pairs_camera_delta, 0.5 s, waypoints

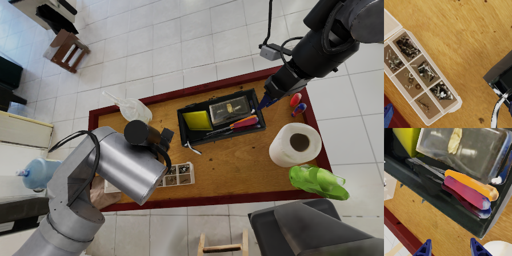R 205 -64 526, -32 41 85, 82 -33 47, 36. L -97 87 556, -1 10 100, 47 -88 9, 102. Camera 703, -29 -26 -92

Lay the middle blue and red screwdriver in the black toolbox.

R: position x=+0 y=+0 z=+0 rotation rx=-20.6 ry=+26.1 rz=+53.5 grip=-1 | L: position x=+0 y=+0 z=+0 grip=+1
